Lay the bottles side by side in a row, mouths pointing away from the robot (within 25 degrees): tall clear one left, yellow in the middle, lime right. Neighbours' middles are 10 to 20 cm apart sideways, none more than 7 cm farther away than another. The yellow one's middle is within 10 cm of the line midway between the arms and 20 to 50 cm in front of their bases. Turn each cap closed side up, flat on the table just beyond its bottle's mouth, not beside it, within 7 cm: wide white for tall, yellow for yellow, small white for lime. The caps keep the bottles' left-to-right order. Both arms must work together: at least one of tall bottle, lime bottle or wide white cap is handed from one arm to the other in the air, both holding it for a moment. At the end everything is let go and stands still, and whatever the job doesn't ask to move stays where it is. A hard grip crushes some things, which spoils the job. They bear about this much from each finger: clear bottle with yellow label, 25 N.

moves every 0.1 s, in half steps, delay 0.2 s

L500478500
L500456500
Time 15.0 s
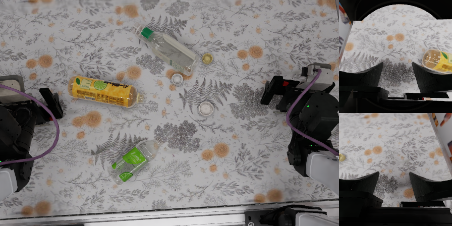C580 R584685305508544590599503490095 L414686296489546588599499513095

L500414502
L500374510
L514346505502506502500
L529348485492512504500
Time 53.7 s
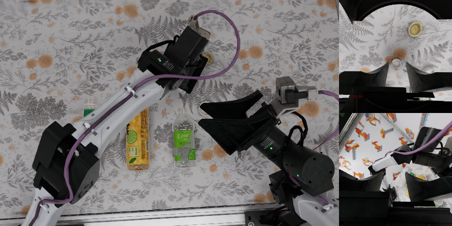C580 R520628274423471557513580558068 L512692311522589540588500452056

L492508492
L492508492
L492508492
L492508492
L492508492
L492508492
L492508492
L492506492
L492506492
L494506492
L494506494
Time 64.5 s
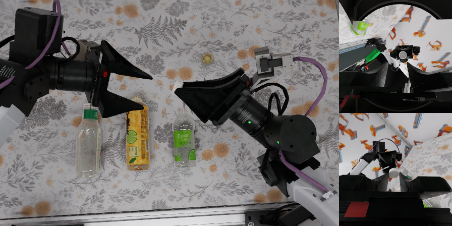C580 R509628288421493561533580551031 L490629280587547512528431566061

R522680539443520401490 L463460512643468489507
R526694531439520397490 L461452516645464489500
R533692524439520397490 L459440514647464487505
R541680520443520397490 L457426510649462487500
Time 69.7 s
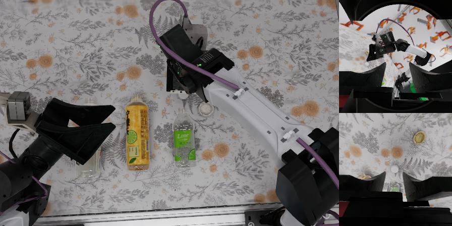C580 R517677301495592540599510488053 L476628272571472564519420443075

R561524439477580513508
R538542462478558503505
R517526485488532501500
R510520493492518500500
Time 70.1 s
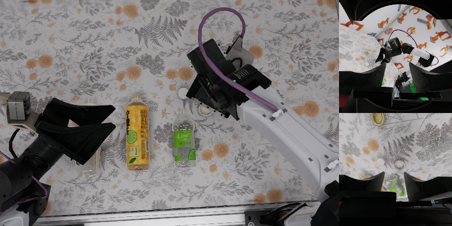C580 R529679290505595530584512448063 L476628272571472564519420443075

R510510495496510500500
R510506496496506500500
R512506497496504500500
R512504497
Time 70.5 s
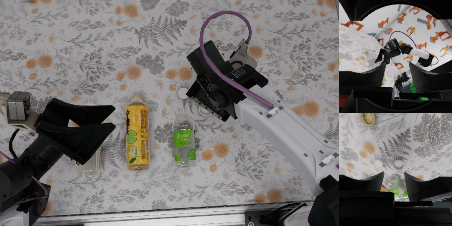C580 R528680290506596528581512442063 L476628272571472564519420443075

R510506495
R506504494
R502502494
hold
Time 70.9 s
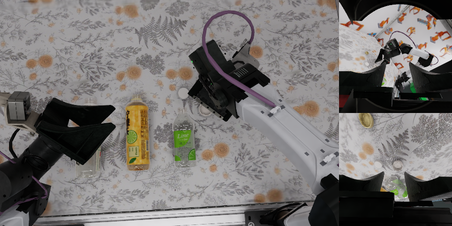C580 R530681290507596527580511441063 L476628272571472564519420443075

hold
hold
R502514500496500498500
R506530500494500496500
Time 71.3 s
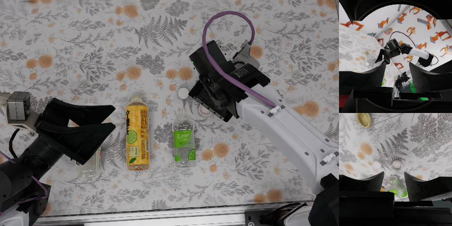C580 R530681290507596526580511441063 L476628272571472564519420443075

R508544500490500492500
R506550502488500491500
R502544506492500492500
R498532508494498494500
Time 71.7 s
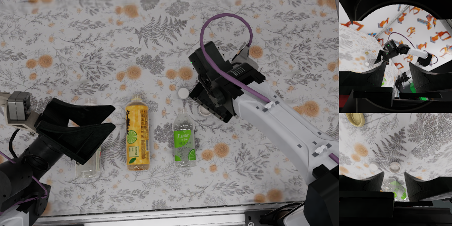C580 R531687289510597520580504440063 L476628272571472564519420443075

R495520514
R493512518502498498500
R491504520
R491498522
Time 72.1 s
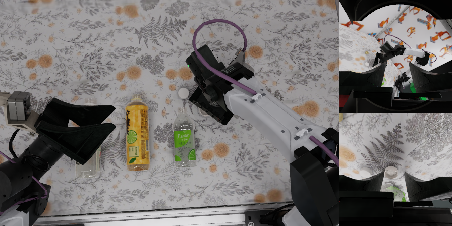C580 R532693287514598515580498440063 L476628272571472564519420443075

R491498520506498500500
R491498520506498500500
R491498520506498500500
R491498518
R493498514
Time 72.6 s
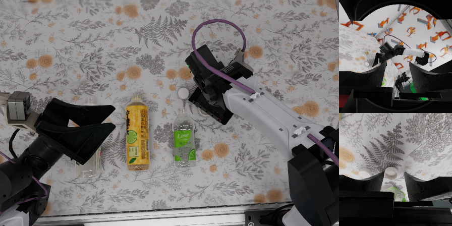C580 R532693288514598515580498440063 L476628272571472564519420443075

R496498510
R498498508
R500498506
R500498504
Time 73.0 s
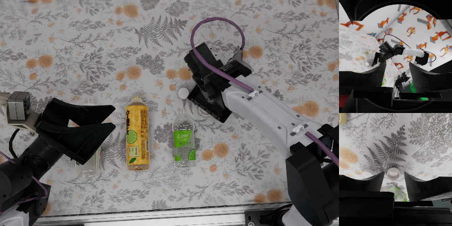C580 R531693289513598516580499440063 L476628272571472564519420443075

hold
hold
hold
hold
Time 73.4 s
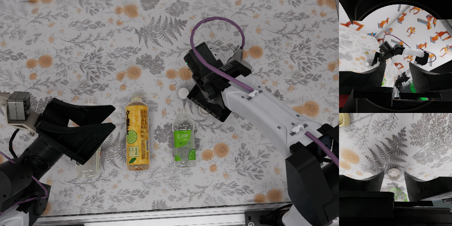C580 R531693290513598517580499440063 L476628272571472564519420443075

R500498500500500500460
R500498500500500500460
R500498500500500500460
R500498498500500500462
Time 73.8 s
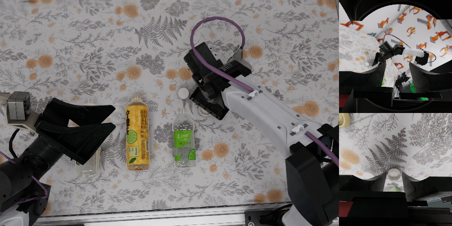C580 R531693290514598517580499440044 L476628272571472564519420443075

R500498498500500500462
R500498498500500500462
R500482500504500502490
R500464500508500506490
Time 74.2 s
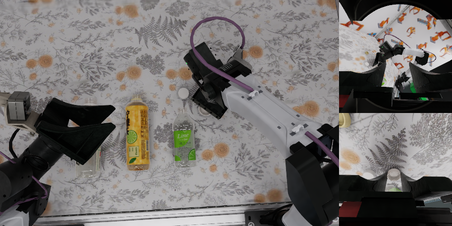C580 R531693290514598517580499440039 L476628272571472564519420443075

R498432500515500515490
R494398500523500521490
R476364493518496539490
R461352488507494554490
R439366475485490569490
R421372472468486579490
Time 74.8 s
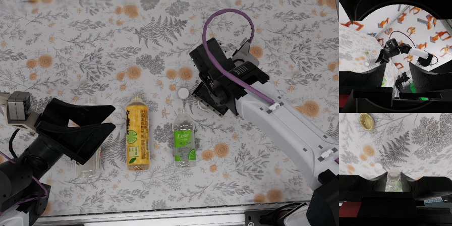C580 R528676292500596529579517441039 L476628272571472564519420443075

R406380463458480586490
R398384455452476588490
R394396449446474589490
R396400447444472589490
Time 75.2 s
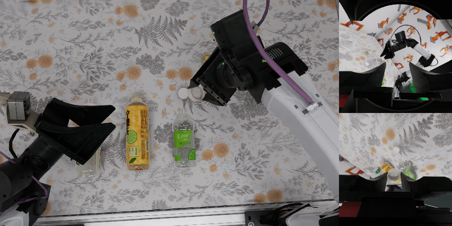C580 R517657293464592519572540443039 L476628272571472564519420443075

R398392449443474591490
R400378455445474595490
R406374461447478592490 L513494513
R414376464448480588490 L529488527
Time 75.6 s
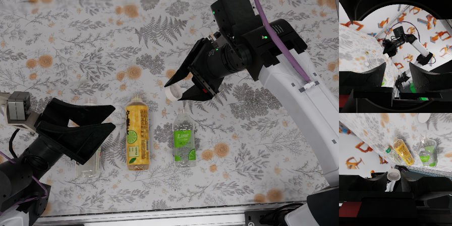C580 R503645289432573494561552441039 L476628272571472564519420443075

R427388468454482576490 L540486540
R435396475463482568490 L542498548494496502500
R457422480471486551490 L526512539492492502500
R477446485478488535490 L511520529492490504500
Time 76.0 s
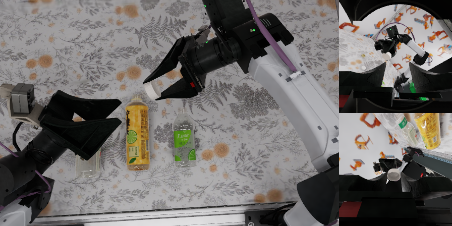C580 R493634287415548479548557434039 L480623275573468561516421440075

R491468488483492523490 L501528522492492504500
R497480488485492515490 L501528518492492506500
R497486486485492513490 L501528518492494506500
R499488486485492513490 L501526516492494506500
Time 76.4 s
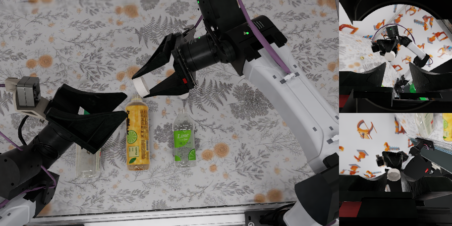C580 R489628286410535475542560432039 L483622277572468562516421440075

R499490488487494511490 L501524514492496504500
R498494490492494508490 L502518510494496504500
R498494492496496506490 L502510504
R498494494
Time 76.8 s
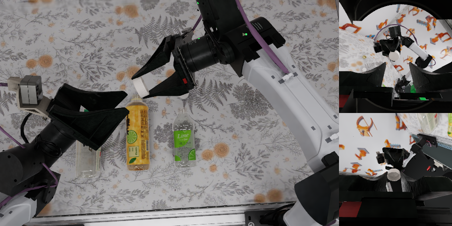C580 R489627285409531473541558430039 L482624279571470564519420443075

R500496496
hold
hold
hold
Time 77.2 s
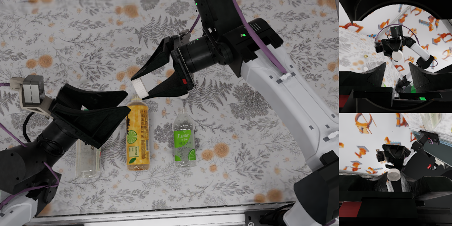C580 R489626285409528471541558430039 L483625279570472565520420444075

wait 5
L510494506
L521492513
L529488523
L530494532
L524500531
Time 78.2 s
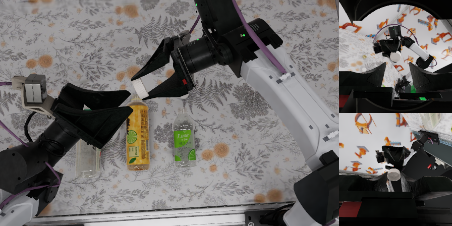C580 R489626285409528470541558429039 L486623280571470564519420442075

L519502529
L515502525
L513502523
L509506518
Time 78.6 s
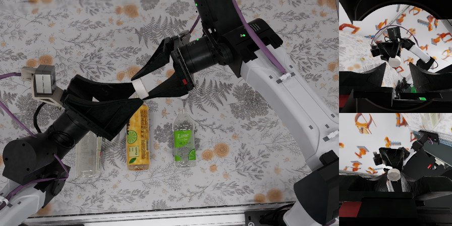C580 R489626285409528470541558429039 L489622283571470564519421442075

L505510514
L503510512
L502508510
L502508510
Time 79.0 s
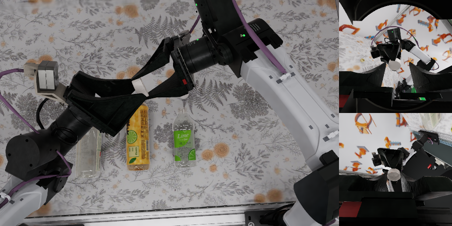C580 R489626285409528470541558429039 L490621284571470564519420442075

L502508508
L502506508
L502504504
hold
hold
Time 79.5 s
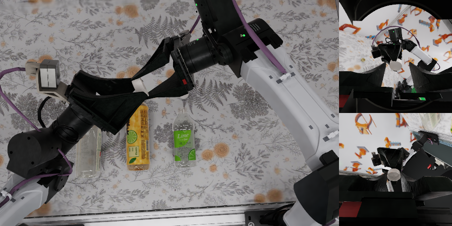C580 R489627285409529471541558429039 L490622285571472565520420444075

hold
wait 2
L500500500500502498460
L500500500500502498460
L500498500500502498460
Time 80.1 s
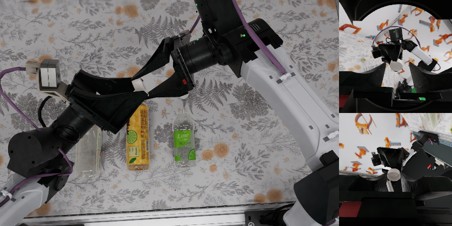C580 R489626285409529471541558429039 L490623285571472565520420444060

L498494498502502498460
L498496498502502498461
L498494498502502498461
L500494498
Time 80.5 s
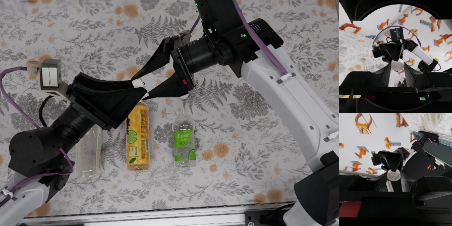C580 R489626285409529471541558429039 L490623286571472565520420444040

L500494498
L500494498
L500494498
L500494496
R500500500498500500531 L500496496
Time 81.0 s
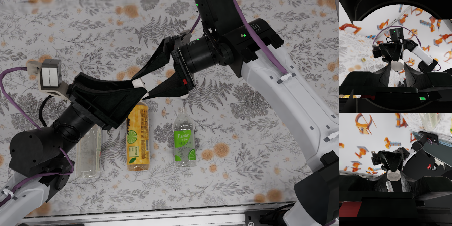C580 R489626285409529471541558430039 L491623286571472565520420444040

R500500500500500500531 L500496498
R500500500500500500528 L500496498
hold
hold
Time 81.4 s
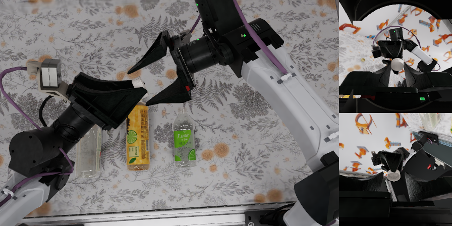C580 R489626285409529471541558430069 L491622285571471565519420443040

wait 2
R516494505 L482514491498498506490
R532490510 L467526482494498510490
R551490519504498496500 L450552494485496527490
R566490535512498497500 L444578503474494543490
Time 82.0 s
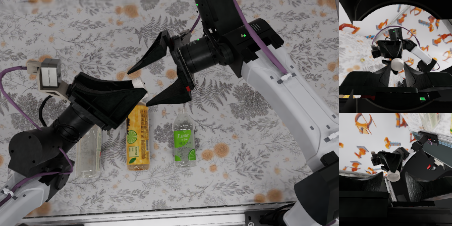C580 R489627284409529471541558430069 L490622285571471564519420443040

R575534558533496482500 L443612521463494562490
R577594570546492462500 L446640531452494576490
R572640576557490447495 L442652537446494585490
R570658576567488437495 L436660533443496591490
